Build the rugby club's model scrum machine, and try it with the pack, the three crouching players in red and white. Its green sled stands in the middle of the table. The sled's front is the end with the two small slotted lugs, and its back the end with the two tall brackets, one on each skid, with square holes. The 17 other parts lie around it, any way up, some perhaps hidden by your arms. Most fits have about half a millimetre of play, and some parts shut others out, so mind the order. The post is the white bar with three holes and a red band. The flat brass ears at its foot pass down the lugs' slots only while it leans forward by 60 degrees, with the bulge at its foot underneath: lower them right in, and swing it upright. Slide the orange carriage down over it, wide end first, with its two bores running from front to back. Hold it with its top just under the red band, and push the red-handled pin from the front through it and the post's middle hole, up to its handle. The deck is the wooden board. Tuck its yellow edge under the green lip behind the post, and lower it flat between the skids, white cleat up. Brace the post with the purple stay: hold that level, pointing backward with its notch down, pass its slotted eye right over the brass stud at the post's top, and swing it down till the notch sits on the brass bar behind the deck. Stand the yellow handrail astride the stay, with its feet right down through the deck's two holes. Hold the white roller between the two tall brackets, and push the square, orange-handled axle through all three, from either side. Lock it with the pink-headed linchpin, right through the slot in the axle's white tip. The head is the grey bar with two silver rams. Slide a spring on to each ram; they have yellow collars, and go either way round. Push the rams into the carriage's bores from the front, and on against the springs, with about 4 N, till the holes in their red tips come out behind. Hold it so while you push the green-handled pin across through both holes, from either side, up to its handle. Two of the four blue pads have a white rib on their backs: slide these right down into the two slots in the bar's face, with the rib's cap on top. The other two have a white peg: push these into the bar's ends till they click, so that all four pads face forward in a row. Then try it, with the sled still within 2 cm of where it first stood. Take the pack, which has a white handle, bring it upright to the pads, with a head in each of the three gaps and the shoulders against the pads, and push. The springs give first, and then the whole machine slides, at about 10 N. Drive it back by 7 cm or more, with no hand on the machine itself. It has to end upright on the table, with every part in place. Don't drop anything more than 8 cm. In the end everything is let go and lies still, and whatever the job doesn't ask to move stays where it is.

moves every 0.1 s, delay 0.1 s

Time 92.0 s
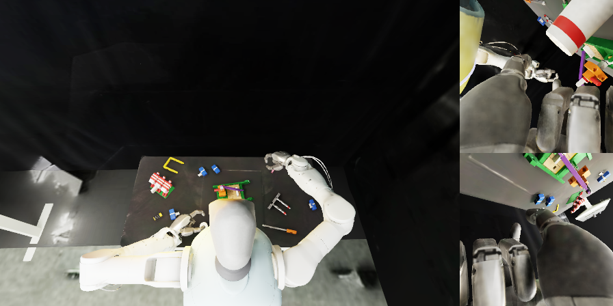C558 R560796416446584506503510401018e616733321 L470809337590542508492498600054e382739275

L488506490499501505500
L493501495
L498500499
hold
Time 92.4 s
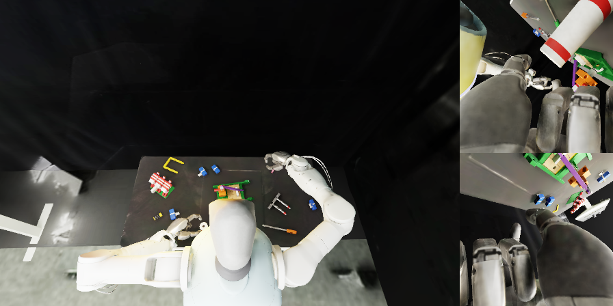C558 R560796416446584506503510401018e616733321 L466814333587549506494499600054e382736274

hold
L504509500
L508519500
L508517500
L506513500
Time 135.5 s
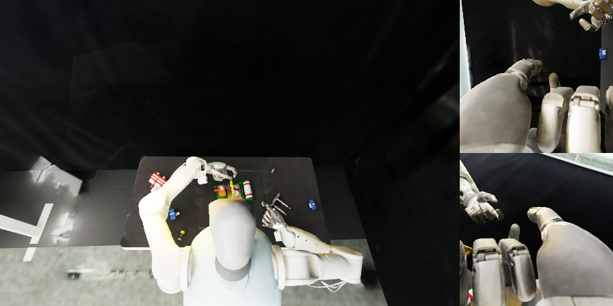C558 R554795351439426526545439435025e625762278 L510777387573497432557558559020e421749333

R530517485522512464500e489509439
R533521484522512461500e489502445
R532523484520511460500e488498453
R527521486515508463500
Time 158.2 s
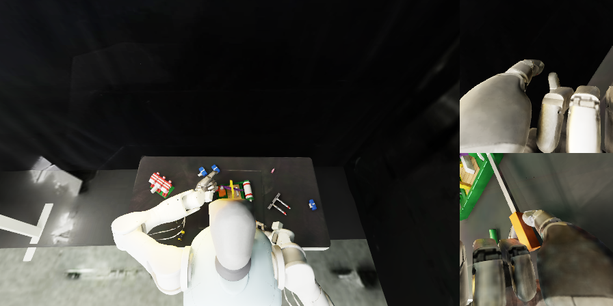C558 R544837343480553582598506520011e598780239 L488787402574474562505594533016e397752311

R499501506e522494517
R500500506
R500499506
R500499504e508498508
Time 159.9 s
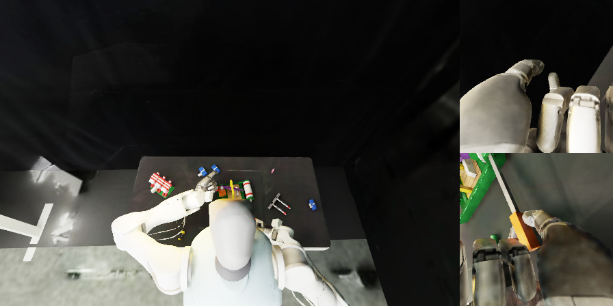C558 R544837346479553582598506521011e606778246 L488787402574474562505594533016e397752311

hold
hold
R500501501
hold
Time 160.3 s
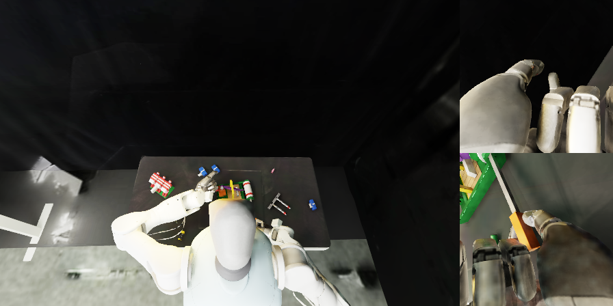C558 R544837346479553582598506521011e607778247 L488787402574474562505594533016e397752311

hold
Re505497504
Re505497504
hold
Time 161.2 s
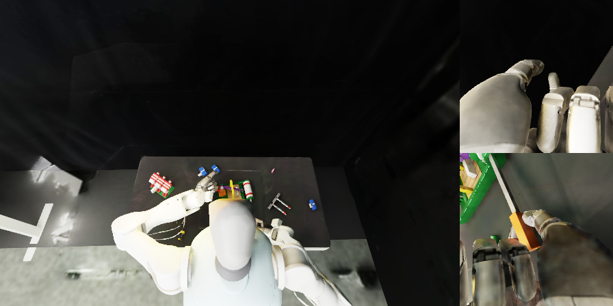C558 R544837347479553582598506521011e608778249 L488787402574474562505594533016e397752311

R497502520
R496502521502500501493e501507520
R496502522503500501493e503506522
R496501523
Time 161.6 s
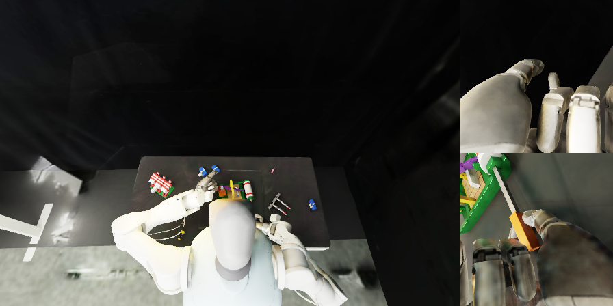C558 R543838356479550584598506521011e606782255 L488787402574474562505594533016e397752311

R496500524
R496500523
R496500520e500504520
R497499517e503501519
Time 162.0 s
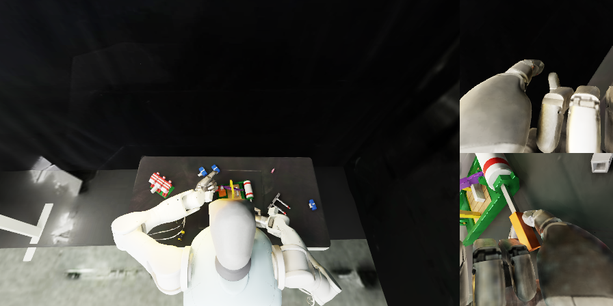C558 R541839365479549585598506521011e605786263 L488787402574474562505594533016e397752311

R499499509
R500499502
R500500501
hold
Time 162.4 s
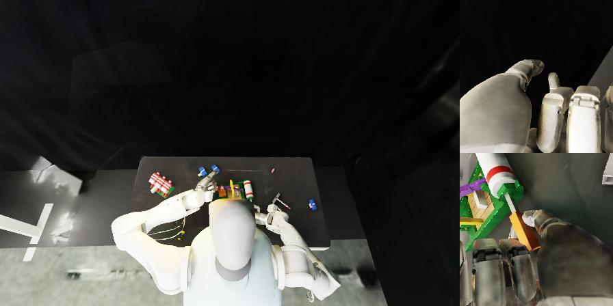C558 R541839369479549585598506521011e605786267 L488787402574474562505594533016e397752311

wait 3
R499499503
R498499506
R498499508
R498500509
R498500505e504498508
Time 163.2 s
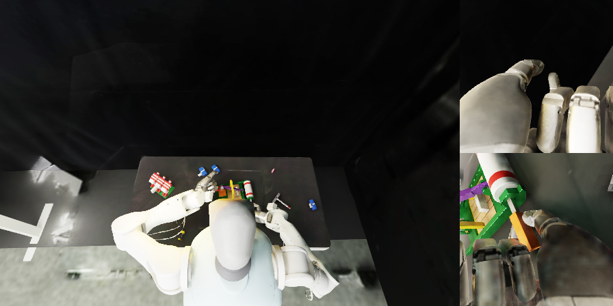C558 R540839371479549585598505521011e604787269 L488787402574474562505594533016e397752311

Re505496505
hold
hold
hold
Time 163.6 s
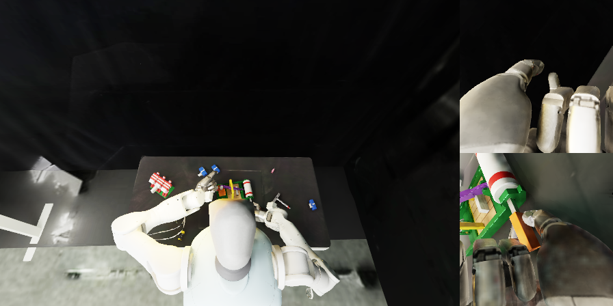C558 R540839372479549585598505521011e605787271 L488787402574474562505594533016e397752311

R500500500501499500493
hold
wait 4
R500500502
R499500505
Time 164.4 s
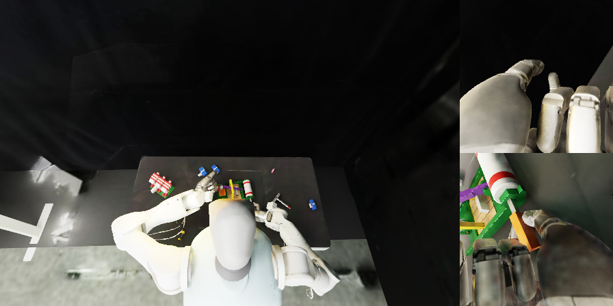C558 R540839372478548585597505522011e605787271 L488787402574474562505594533016e397752311

R499500503
hold
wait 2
R500501506500499500493
R499501512500497500493
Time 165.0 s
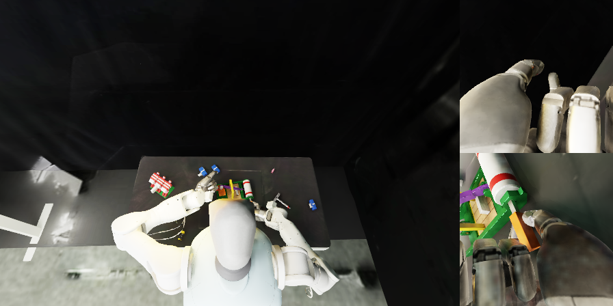C558 R540839374478548585597505523011e605787272 L488787402574474562505594533016e397752311

R499500513
R499500511e503497515
R499500506e505496510
R501501502
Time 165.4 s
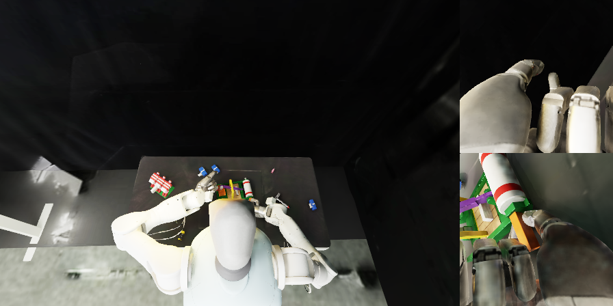C558 R539839378476548584597505525011e605787277 L488787402574474562505594533016e397752311

hold
hold
R501500500500500499515
R501500500500500499515
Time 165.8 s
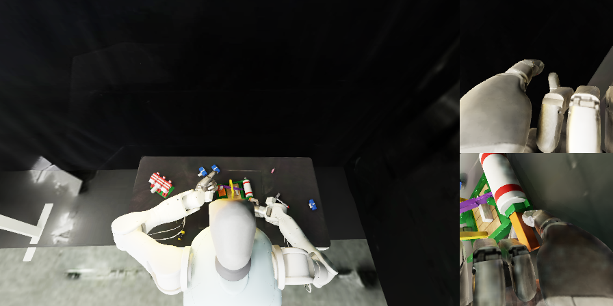C558 R539839379476548584597505525011e605787278 L488787402574474562505594533016e397752311

R500501500500501500509
hold
hold
hold
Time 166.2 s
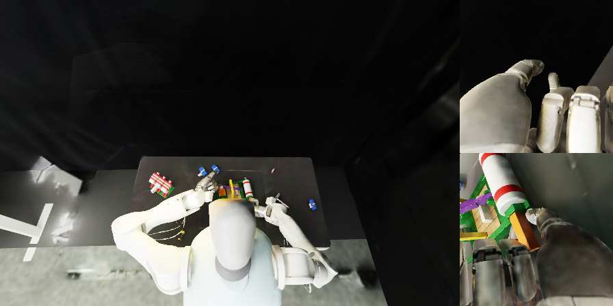C558 R539839379476548584597505524020e605787278 L488787402574474562505594533016e397752311

hold
R501492500
R501483500
R502481501
R501483500e512490504
R501491500e509492504
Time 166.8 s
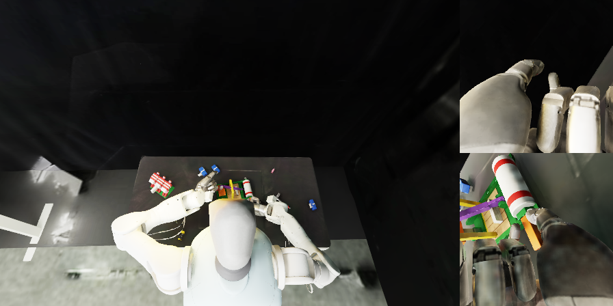C558 R539832379476548584597505524020e607785277 L488787402574474562505594533016e397752311

R501498501
hold
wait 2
R502486501506498493500
R505473503512496486500
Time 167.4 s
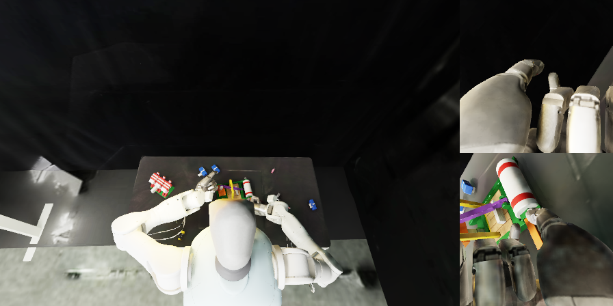C558 R540829379477547585597502525020e610783278 L488787402574474562505594533016e397752311

R509466506518494477500
R510461508523493471500
R510462509526492469500
R511468510526492468500
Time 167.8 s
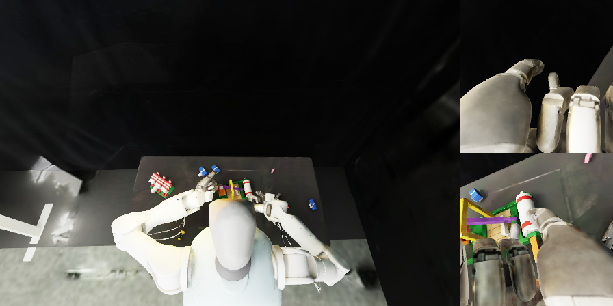C558 R543814381482528594587459528020e615777280 L488787402574474562505594533016e397752311

R512472512526493467500
R512476513527493466500
R510481512526492468500
R509485511524492470500
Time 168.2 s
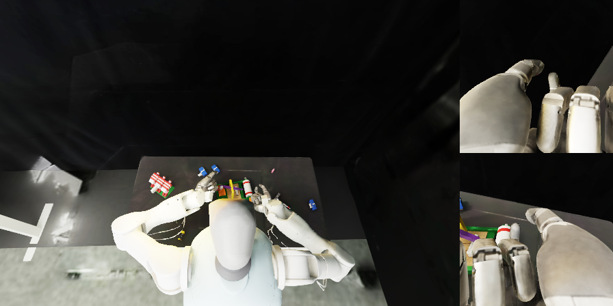C558 R547802386478498597550414510020e619771284 L488787402574474562505594533016e397752311

R509489511523492471500
R509491511522492472500
R509494510520492475500
R509495510519493476500
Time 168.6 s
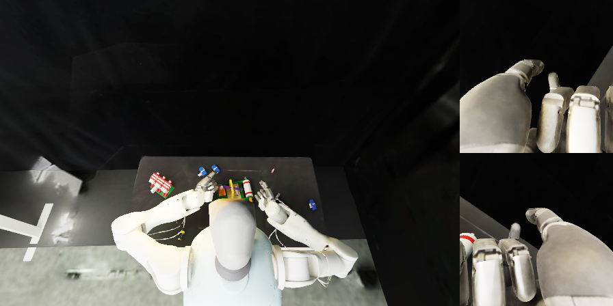C558 R550797390460479589509402481020e621767287 L488787402574474562505594533016e397752311

R508497510518493476500
R507498511518492476500
R508499511518491475500
R508500511518491475500e500499504
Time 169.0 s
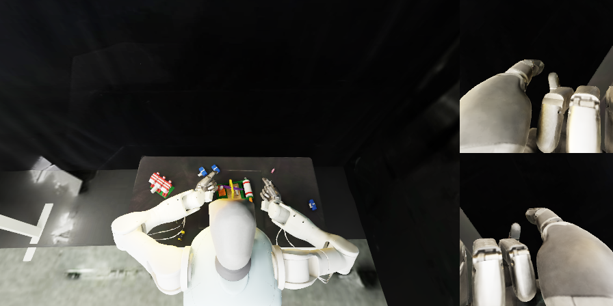C558 R553796394444474579481412457020e622764290 L488787402574474562505594533016e397752311

R508502511518490474500e499500505
R508504511518490473500
R509504513519489471500
R509505514519488470500
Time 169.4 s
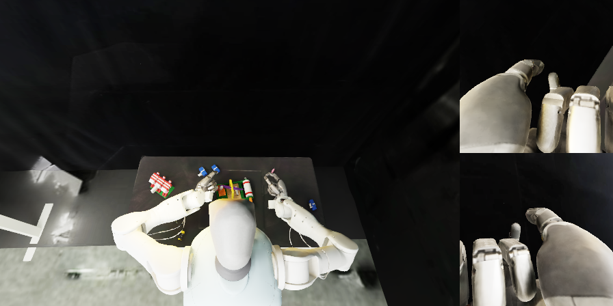C558 R557798399421484560456446428020e622763293 L488787402574474562505594533016e397752311

R509507514519486468500
R510509515519485466500
R511511516519485465500
R509512516518485464500
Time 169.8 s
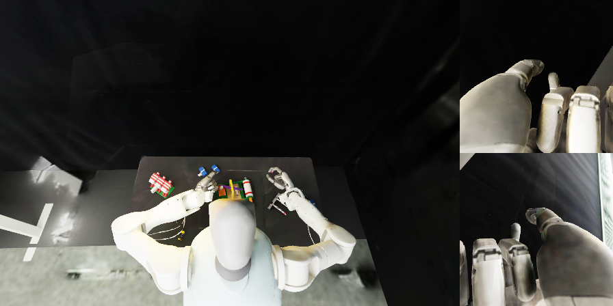C558 R562803405410514540458493409020e620761300 L488787402574474562505594533016e397752311

R510515517517484463500
R510516517517483462500
R509517517515483462500
R510518518514484461500
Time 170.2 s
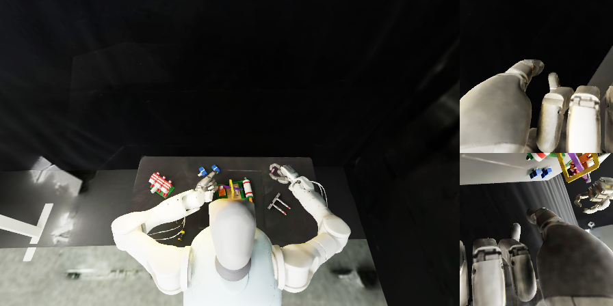C558 R568811412422557527491533406020e616758310 L488787402574474562505594533016e397752311

R509520518514484461500
R509521517513483462500
R508522516511484462500
R508521517510485462500
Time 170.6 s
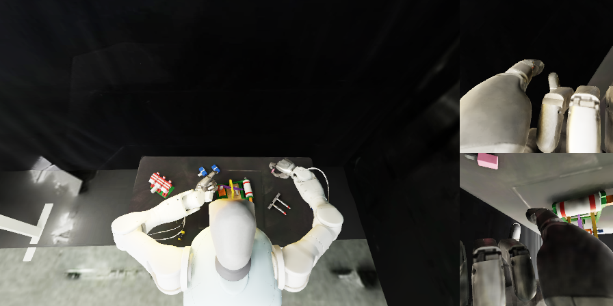C558 R574821420461588527538542418020e610753321 L488787402574474562505594533016e397752311

R507522516509485463500
R507523516508485463500
R505519514507487468500
R503514511505489473500e478487518
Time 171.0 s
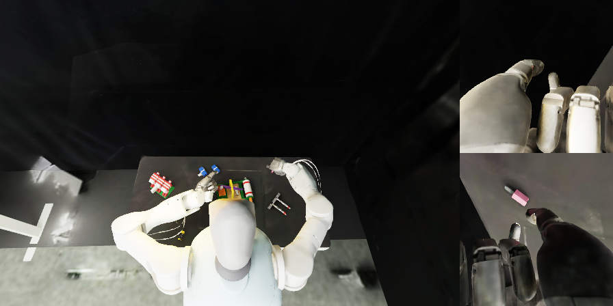C558 R578830427507594534573519435020e602749330 L488787402574474562505594533016e397752311

R502507507503493480500e484484515
R500497505503496488500
R501498501501498494500
hold
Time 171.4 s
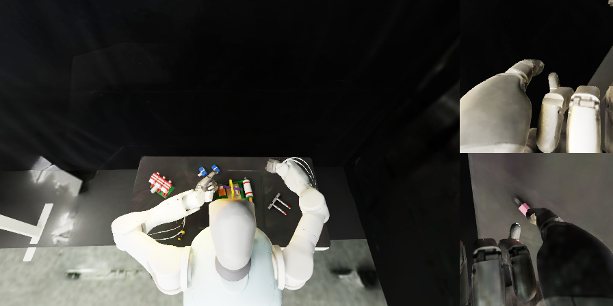C558 R579832429527588540582501443020e597745335 L488787402574474562505594533016e397752311

hold
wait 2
R500508502501500501500
R500517504
R499517502
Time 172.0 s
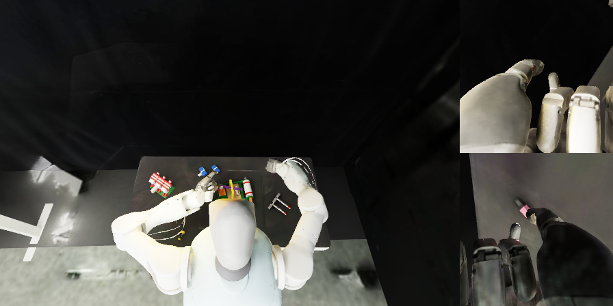C558 R579834430527587541582501443020e595746335 L488787402574474562505594533016e397752311

R499512502
R500509501e487501506
R499508500e488498506
R500504502
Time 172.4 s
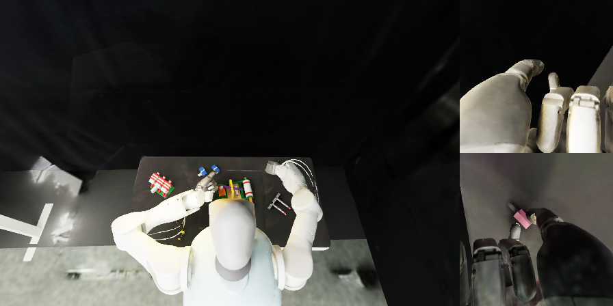C558 R580839431527587541582501443020e590750337 L488787402574474562505594533016e397752311

R500505501
R500503500
R499501500
R499500500
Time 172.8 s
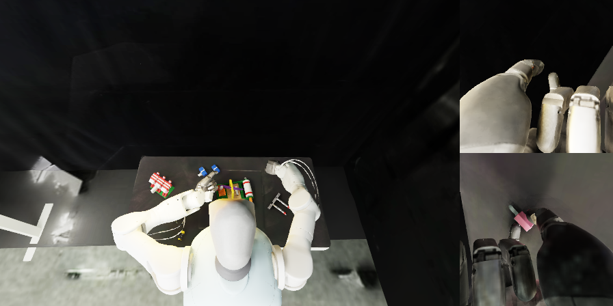C558 R580840431527587541582501443020e588751337 L488787402574474562505594533016e397752311

hold
hold
hold
R500501500500499500494
R500502500500499500494
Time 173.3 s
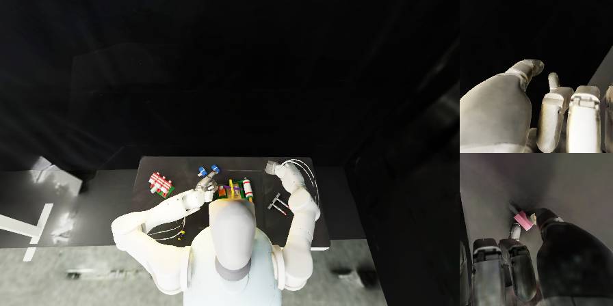C558 R580840431527587541582502443020e588751337 L488787402574474562505594533016e397752311

R499503499
R500502500
R500502500
R499502500
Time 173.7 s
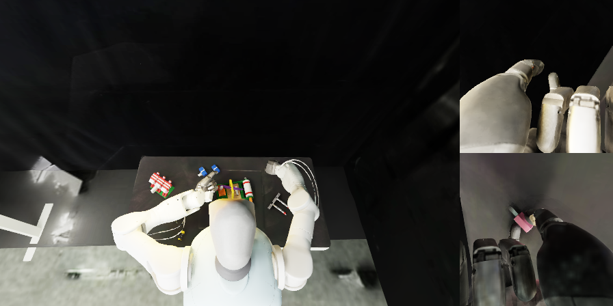C558 R580841431527587541582501443016e587752337 L488787402574474562505594533016e397752311

R499502500
R499502499e496498502
R500502499e496497503
R500501501
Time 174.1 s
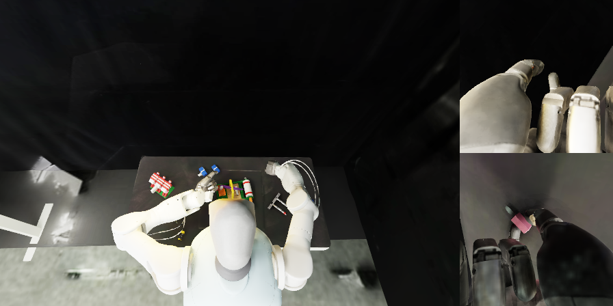C558 R580842431527587541582501443016e586752338 L488787402574474562505594533016e397752311

hold
hold
hold
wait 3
R499500500500500500485
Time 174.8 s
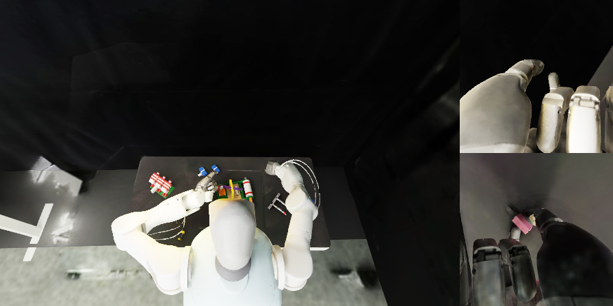C558 R580842431527587541582501443016e585752338 L488787402574474562505594533016e397752311

R499500500500500500485
hold
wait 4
R500490500
R500481500
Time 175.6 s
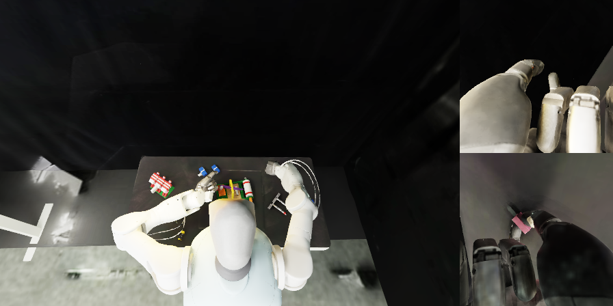C558 R579842431526587541583501444008e586751338 L488787402574474562505594533016e397752311

R503476505501508505496
R502476507501515509496
R504473511501526513496
R507471515501534516496
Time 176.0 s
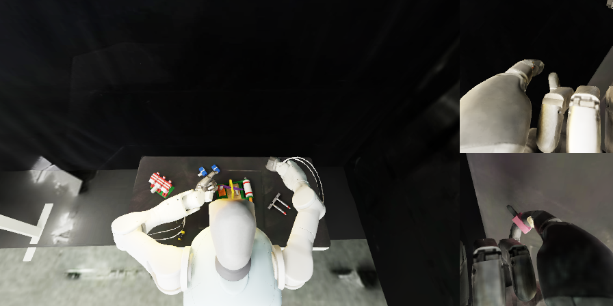C558 R579832433525589537571510430008e592744338 L488787402574474562505594533016e397752311

R513474513500537514496
R517477510499539512496
R523483504497540509496
R528489498495540506496
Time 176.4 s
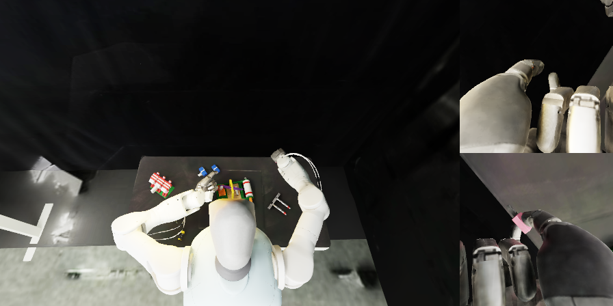C558 R585822437524594523517519403008e595741336 L488787402574474562505594533016e397752311

R531501487493537501496
R532511477490533497496
R530522469489526493496
R526530464489521490496
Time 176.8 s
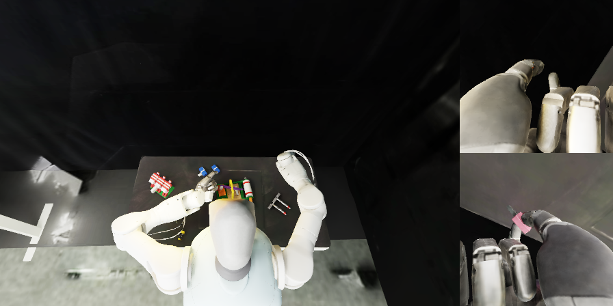C558 R597822432529596500468509406008e594742337 L488787402574474562505594533016e397752311

R519531465490514490496
R512529470492508492496
R507520479494504494496
R503511487496502496496e495501502
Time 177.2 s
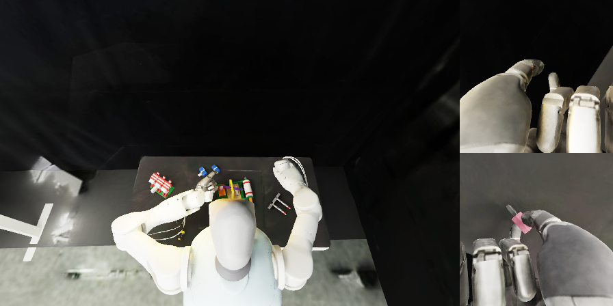C558 R605835416540589477448502415008e591749337 L488787402574474562505594533016e397752311

R501504495e497498502
hold
hold
hold
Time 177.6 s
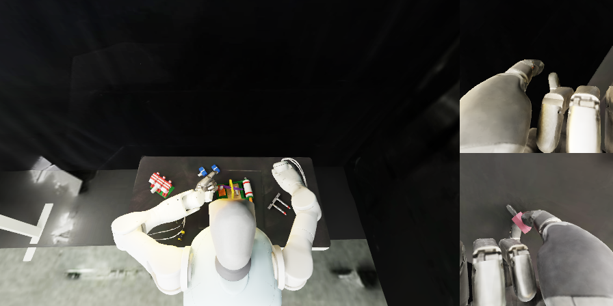C558 R606837414542587474447501416008e590749337 L488787402574474562505594533016e397752311

hold
R500504500500498501496
R500508500499497502496
R500508499
R499506500
R500505500
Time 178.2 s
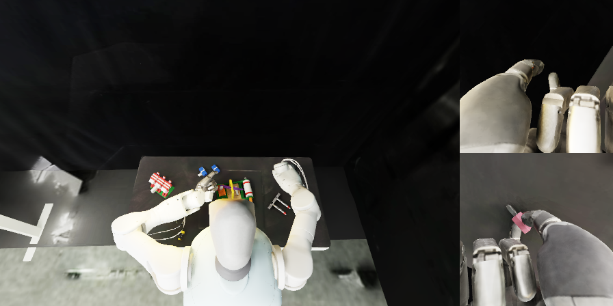C558 R606840414541587474449499414008e589750337 L488787402574474562505594533016e397752311

R500505500
R500503500
hold
hold
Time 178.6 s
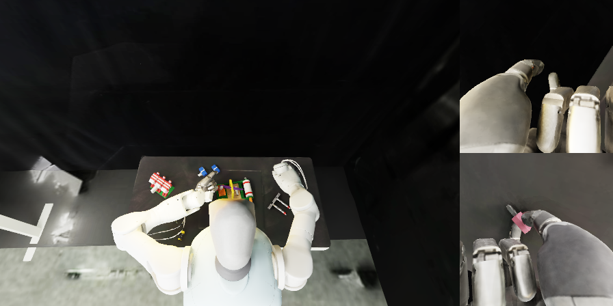C558 R606841414541587474449499414008e588752337 L488787402574474562505594533016e397752311

hold
R500500501500499500515
R500500500500499500515
R500500500501500500509
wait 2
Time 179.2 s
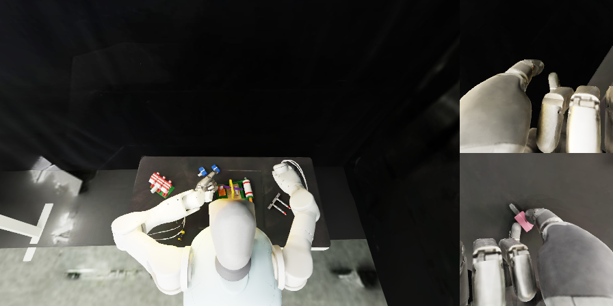C558 R606841414542587475449500414017e589751337 L488787402574474562505594533016e397752311

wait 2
R497492502
R495484504
R495482504
R496483503
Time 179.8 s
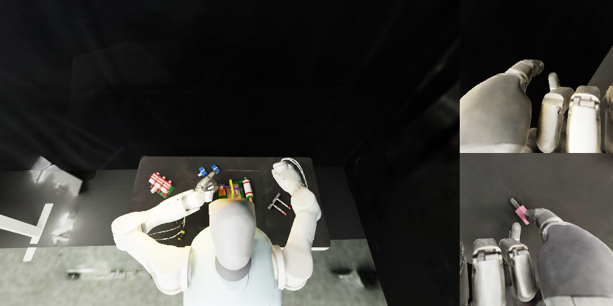C558 R604837415542588475449500414017e590749337 L488787402574474562505594533016e397752311

R498490502
R500497501
hold
hold
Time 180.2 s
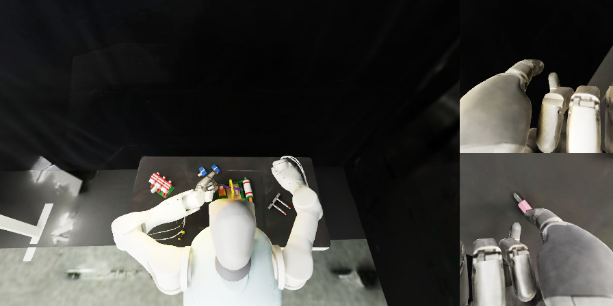C558 R604833416541588476449500414017e592746337 L488787402574474562505594533016e397751311

hold
R500496499500501511505 L491504503502502507500
R501492499500501521505 L483507506503503514500
R505488500504503531500 L474511509504504521500
R503490499507504539500 L468514510506506526500
R507494498514506539500 L464515512506507529500
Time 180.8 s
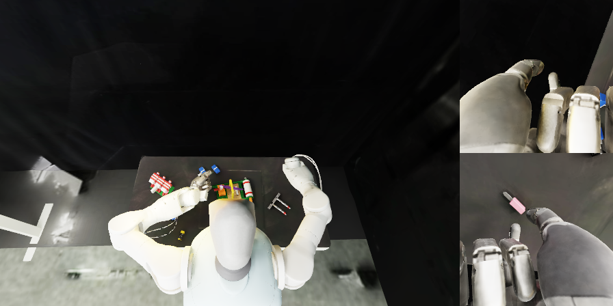C558 R603830415505598478450484415021e601744332 L480791405582490556484591539016e395747310

R506501497518508538500 L465515512506507529500
R508507496522509531500 L469513511506505525500
R508511496526509523500 L472511509505505522500
R508511495523507514500 L480508506503504516500
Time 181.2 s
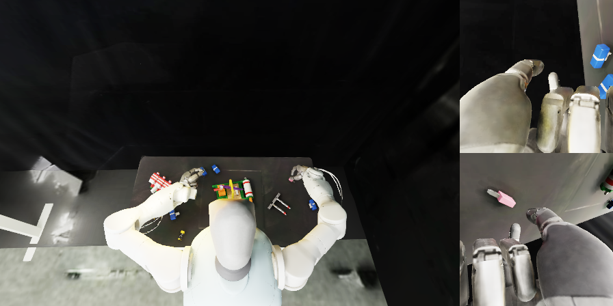C558 R605831415454588511450485415021e614748319 L466798409585520548454574550016e393741310

R506509495519505508500 L487505505502502511500
R504503496512503504500 L494503502501501506500
R505497496507502501500 L499500501
R503496499504501500500
